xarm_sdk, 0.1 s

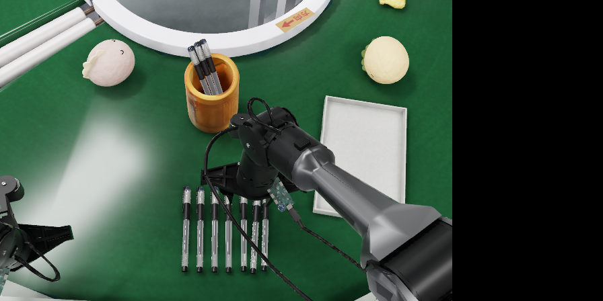R 324 -61 56, 0 6 -100, 5 100 6, 56. L 227 286 76, 23 12 -97, -30 95 5, 9. Camera 7 -9 850, 45 -1 -89, 0 -100 2
right.set_servo_cartesian([323.6, -60.7, 56.0, 176.5, -0.2, 177.3])
right.set_gripper_position(575)
left.set_servo_cartesian([226.6, 286.3, 75.8, 177.1, 14.7, -163.6])
left.set_gripper_position(93)

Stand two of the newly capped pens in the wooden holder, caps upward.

right.set_servo_cartesian([300.8, -71.7, 39.6, 180.1, -6.1, 177.6])
right.set_gripper_position(589)
left.set_servo_cartesian([226.6, 286.3, 75.8, 177.0, 14.7, -163.6])
left.set_gripper_position(92)
